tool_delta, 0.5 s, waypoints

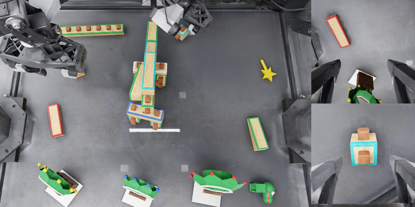R 87 760 478, -2 100 0, -74 -1 67, 56. L -210 561 237, -3 100 -5, 99 2 -12, 56. Camera 806, 0 96 29, 100 0 0

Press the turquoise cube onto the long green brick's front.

R503497524502499500491 L500500500500500500501
